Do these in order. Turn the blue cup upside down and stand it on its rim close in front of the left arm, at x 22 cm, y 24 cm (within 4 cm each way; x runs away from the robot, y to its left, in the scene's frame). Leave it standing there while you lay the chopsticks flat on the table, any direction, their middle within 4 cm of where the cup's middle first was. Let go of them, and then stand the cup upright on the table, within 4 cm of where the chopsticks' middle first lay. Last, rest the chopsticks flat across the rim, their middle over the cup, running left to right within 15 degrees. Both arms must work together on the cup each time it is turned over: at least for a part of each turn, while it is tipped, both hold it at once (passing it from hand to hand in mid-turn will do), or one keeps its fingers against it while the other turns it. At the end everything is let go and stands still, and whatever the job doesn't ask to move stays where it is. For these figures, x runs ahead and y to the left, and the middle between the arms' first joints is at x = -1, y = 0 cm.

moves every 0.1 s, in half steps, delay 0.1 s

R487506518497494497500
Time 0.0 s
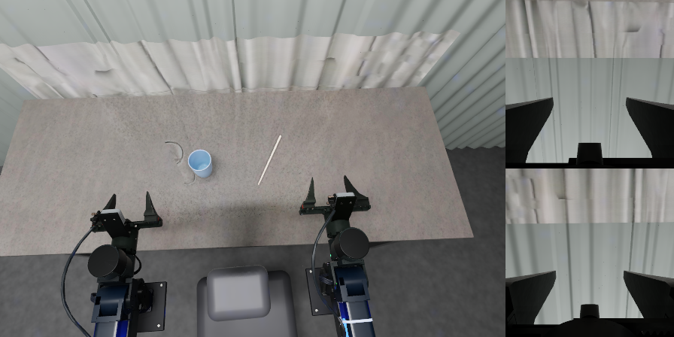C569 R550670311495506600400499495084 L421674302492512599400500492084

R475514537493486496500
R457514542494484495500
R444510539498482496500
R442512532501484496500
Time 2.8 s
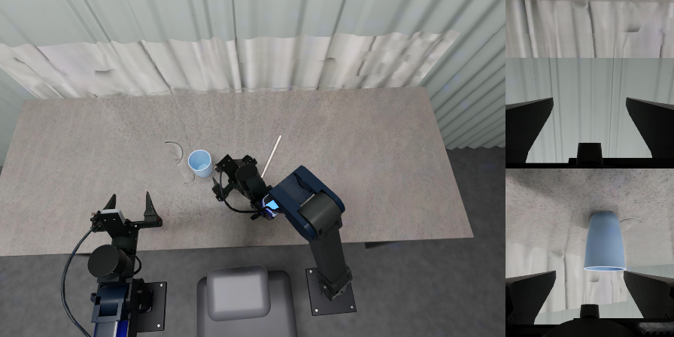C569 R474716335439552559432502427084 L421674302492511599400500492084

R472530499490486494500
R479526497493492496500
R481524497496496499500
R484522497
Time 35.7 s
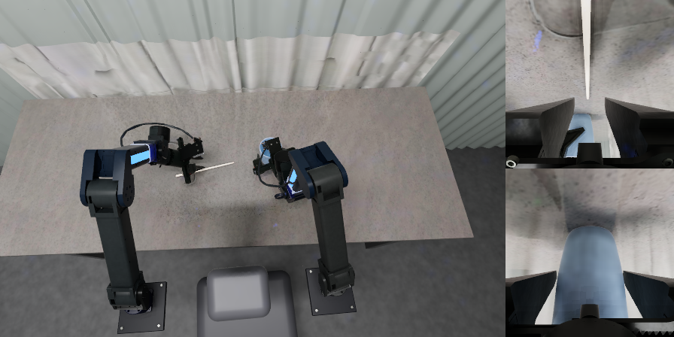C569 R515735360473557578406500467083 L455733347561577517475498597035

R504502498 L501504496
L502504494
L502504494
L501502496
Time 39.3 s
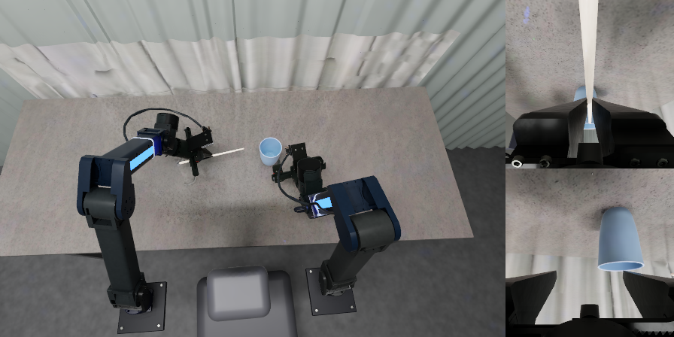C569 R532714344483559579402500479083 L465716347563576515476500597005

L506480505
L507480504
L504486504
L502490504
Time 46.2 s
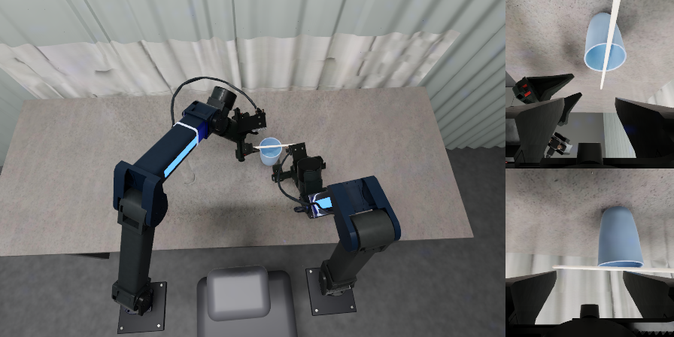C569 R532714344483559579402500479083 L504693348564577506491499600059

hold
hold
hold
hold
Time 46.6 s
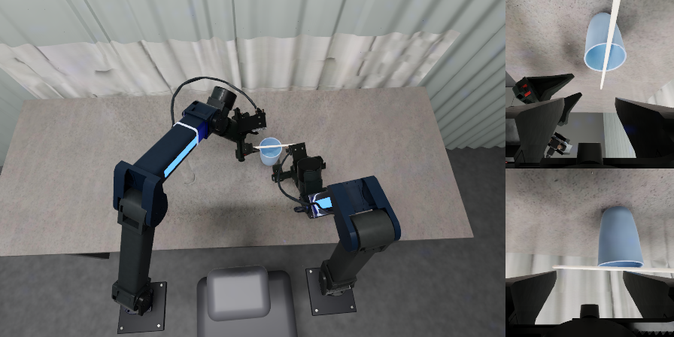C569 R532714344483559579402500479083 L504693348564577506491499600059

done
